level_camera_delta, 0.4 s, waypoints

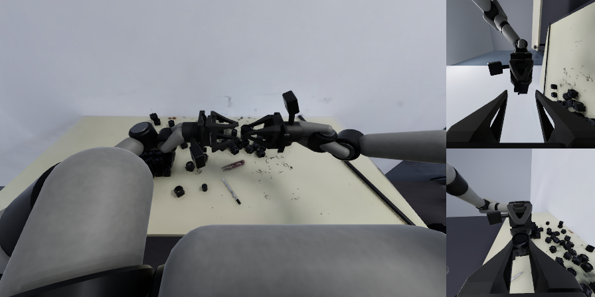R 68 277 330, -100 0 0, 0 0 100, 25. L 29 277 329, 100 0 1, 0 100 0, 49. Base. Camera 510, 0 72 69, 100 0 0

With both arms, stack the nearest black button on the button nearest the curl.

R500500500500500500496 L526500499500500500499 B500500500
